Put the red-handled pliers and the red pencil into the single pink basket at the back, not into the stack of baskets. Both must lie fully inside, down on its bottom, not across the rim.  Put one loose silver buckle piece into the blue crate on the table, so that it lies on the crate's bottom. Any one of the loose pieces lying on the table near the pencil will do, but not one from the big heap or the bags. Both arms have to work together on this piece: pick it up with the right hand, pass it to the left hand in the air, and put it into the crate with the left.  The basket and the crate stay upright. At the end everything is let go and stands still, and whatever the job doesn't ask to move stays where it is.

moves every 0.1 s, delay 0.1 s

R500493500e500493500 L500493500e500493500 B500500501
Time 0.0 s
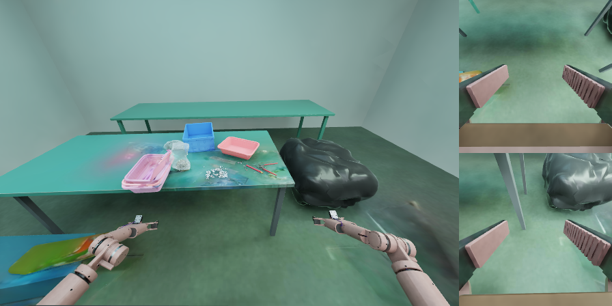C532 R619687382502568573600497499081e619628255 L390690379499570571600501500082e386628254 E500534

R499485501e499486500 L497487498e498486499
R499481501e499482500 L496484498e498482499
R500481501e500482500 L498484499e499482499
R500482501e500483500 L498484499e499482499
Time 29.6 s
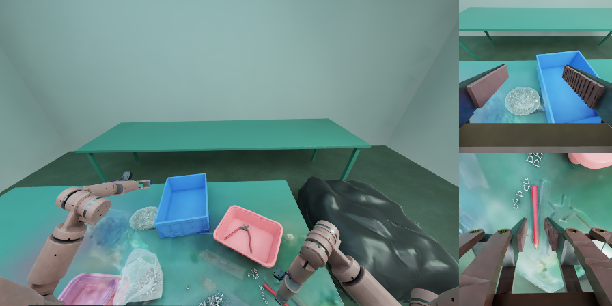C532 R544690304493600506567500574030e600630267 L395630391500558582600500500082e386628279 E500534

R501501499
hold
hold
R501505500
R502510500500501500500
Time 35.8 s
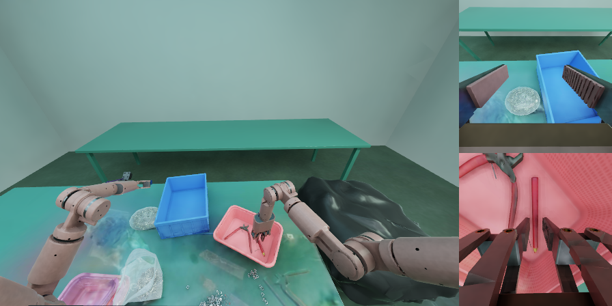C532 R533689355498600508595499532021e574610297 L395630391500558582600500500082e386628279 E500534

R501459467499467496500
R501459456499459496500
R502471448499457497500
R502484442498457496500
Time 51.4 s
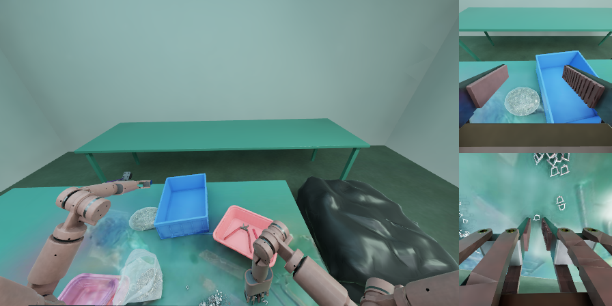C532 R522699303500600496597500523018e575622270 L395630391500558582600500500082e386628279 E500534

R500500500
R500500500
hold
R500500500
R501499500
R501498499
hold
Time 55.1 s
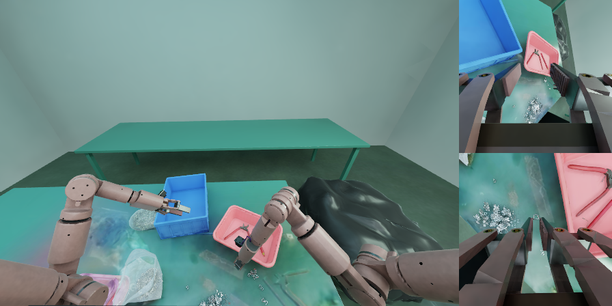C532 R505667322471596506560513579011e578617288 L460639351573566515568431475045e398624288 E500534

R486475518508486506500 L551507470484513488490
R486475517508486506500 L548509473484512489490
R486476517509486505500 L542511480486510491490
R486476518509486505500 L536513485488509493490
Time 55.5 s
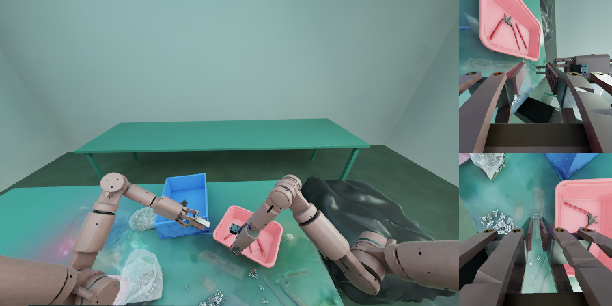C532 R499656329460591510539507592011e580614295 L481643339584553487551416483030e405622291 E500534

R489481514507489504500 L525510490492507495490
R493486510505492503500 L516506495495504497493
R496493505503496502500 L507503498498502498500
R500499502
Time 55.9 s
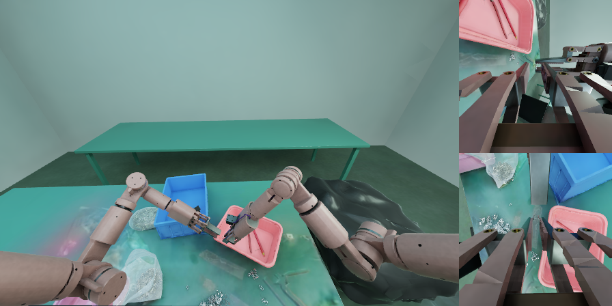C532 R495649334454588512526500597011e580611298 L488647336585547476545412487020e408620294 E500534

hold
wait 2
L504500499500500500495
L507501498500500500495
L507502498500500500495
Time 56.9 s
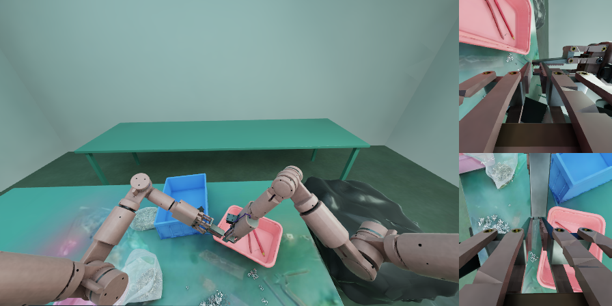C532 R495649334454588512526500596011e580611299 L492647336585547476545412486013e410620294 E500534

L500500499500500500495
L500500500500500500495
L500500500500500500495
L500500500500500500495
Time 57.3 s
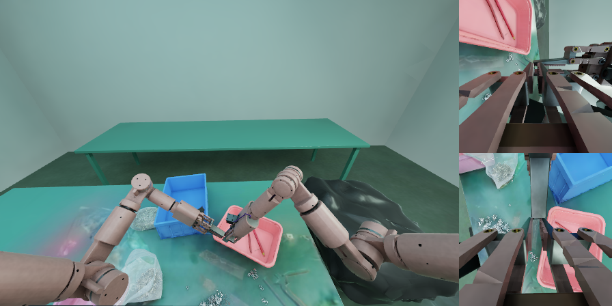C532 R495649334454588512526500597011e580611299 L492648336585547477545412487001e410620293 E500534

hold
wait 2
L500499499500500500505
hold
hold
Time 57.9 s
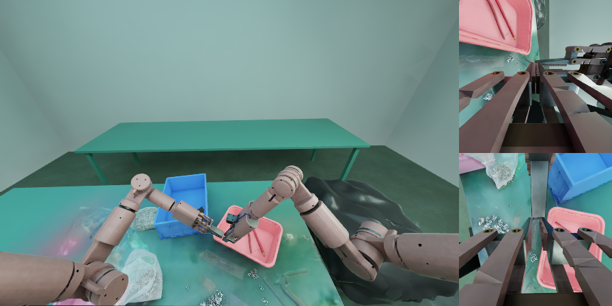C532 R495649334454588512526500597011e580611299 L492648336585547477545412487001e410620293 E500534

hold
R499499500500500500514
R500500500500500500510
R500500500500500500505
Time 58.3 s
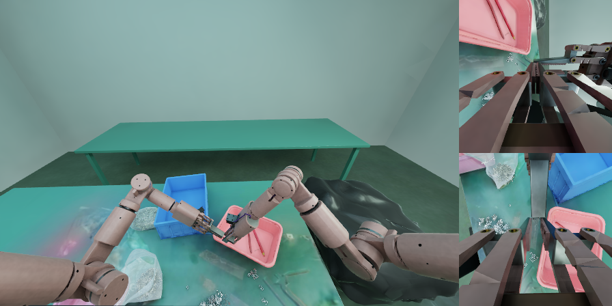C532 R495649334454588512526500597020e580611299 L492647335585547477545412487001e410620293 E500534

hold
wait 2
L495497502
R501499500 L489494504
R502499499 L480498517501498503500
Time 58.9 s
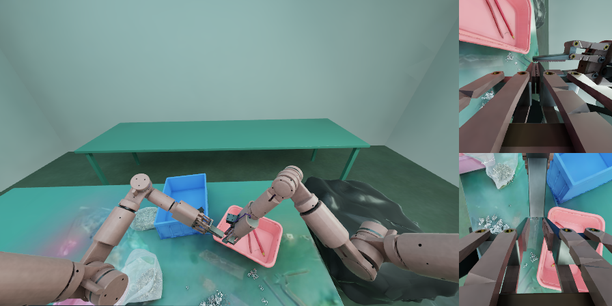C532 R495649334454588512526500597020e581611299 L490646335585547476545412487001e408620295 E500534

R502499499 L472502529502495506500
R503497499 L470508539504492509500
R503497499 L470513547505490511500
R504497499500500500505 L469514548505489511500
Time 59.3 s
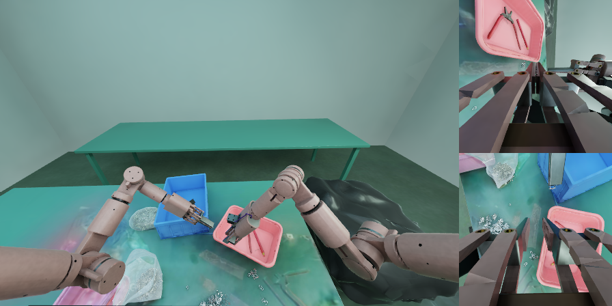C532 R496648334454588512526500597020e581612299 L477650352580558488557419488001e403617300 E500534

R505496499500500500505 L469515548506489511500
R506495499500500500507 L470517547506490511500
R506495498500500500505 L470517546505490511500
R507494498500500500506 L470522545505489510500
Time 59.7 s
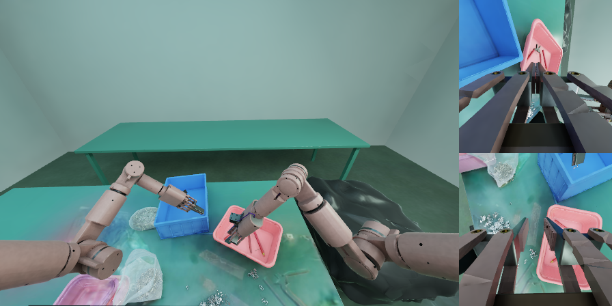C532 R498646333454588512526500597027e582612299 L464657373570572506572431492001e399613305 E500534

R508494498500500500505 L472526543506489510500
R507494499500500500506 L474532539506489511500
R506494499 L476537537505489510500
R505495499500500500505 L478541532505490510500
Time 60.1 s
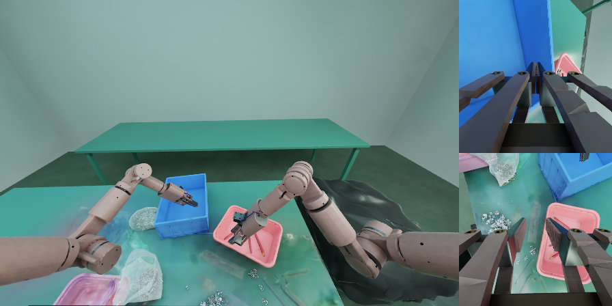C532 R502644332454588512526500597033e584612300 L451672392555580525583444500001e399611307 E500534

R505496499 L480543530506490510500
R505496499 L485537523505491508500
R504497499 L488530518504493506500
R503498499 L493522510502496503500
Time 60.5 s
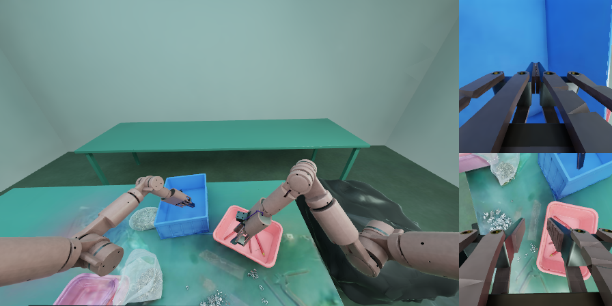C532 R503643331454588512526500597036e584612300 L444688403540583538588454508001e401611307 E500534

R502498499 L497516503
R502498500 L499513502
L500511500
L500505500500500501517
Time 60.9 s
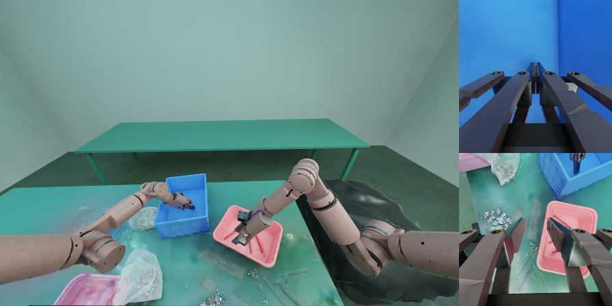C532 R504642331454588512526500597036e585612301 L444694404539584539589454509001e402610309 E500534

L500501500500500501517
L500500500500500500512
hold
hold
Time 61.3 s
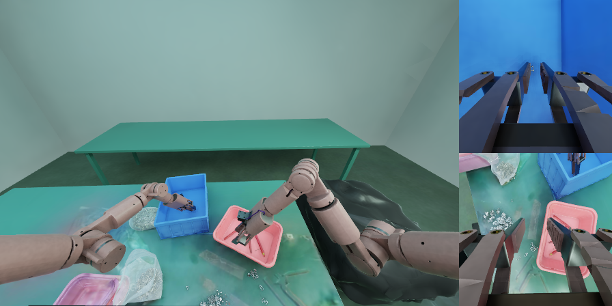C532 R504642331454588512526500597036e585612301 L443695404538584538589455509017e402609309 E500534

hold
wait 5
L498493497
L495487495
L489474489500500500508
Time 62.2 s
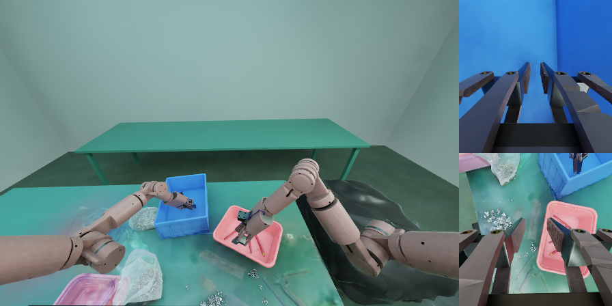C532 R504642331454588512526500597036e585612301 L444690404539583539589455508017e401611306 E500534

L483461483500500500508
L480453481501500500512
L478450479500500500509
L479453481500500500511
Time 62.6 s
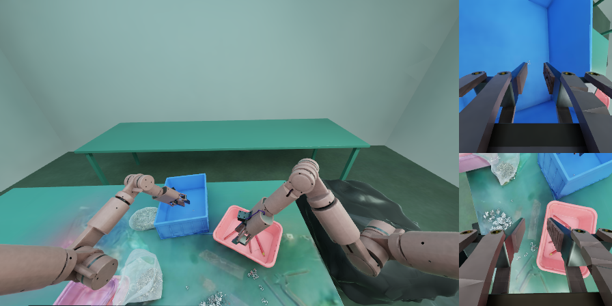C532 R504642331454588512526500597036e585612301 L435670395539584538589455508031e397616301 E500534

L481456483501500500507
L487470488501499500506
L492482494
L497492497
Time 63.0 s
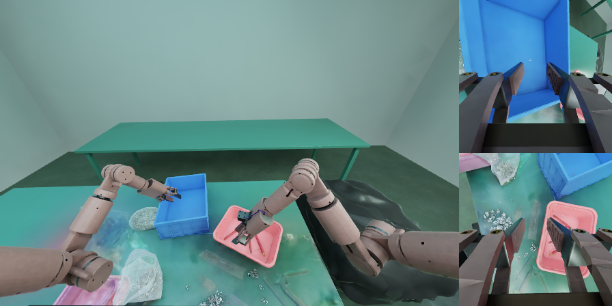C532 R504642331454588512526500597036e585612301 L429657389538583539589455508039e394617299 E500534

L499498500
hold
hold
hold
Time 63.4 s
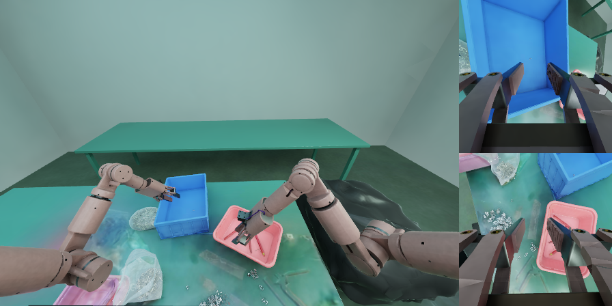C532 R504642331454588512526500597036e585612301 L429656389538583540589455508039e394617299 E500534

hold
hold
hold
hold
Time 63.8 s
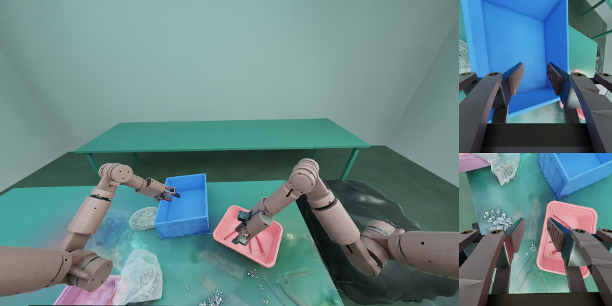C532 R504642331454588512526500597036e585612301 L429656389538583540589455508039e394617299 E500534

hold
hold
hold
hold
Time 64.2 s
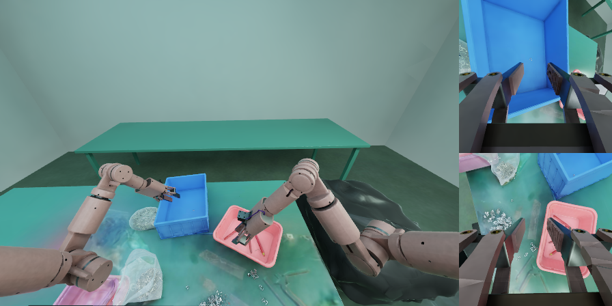C532 R504642331454588512526500597036e585612301 L429656389538583540589455508039e394617299 E500534

hold
hold
hold
hold
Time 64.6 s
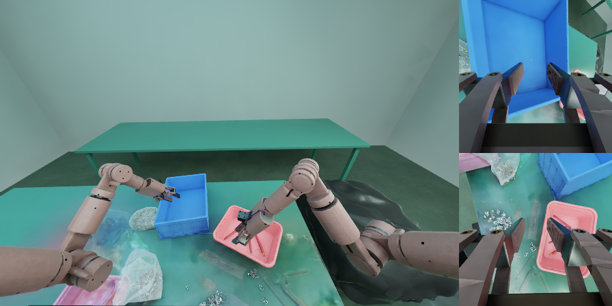C532 R504642331454588512526500597036e585612301 L429656389538583540589455508039e394617299 E500534

done
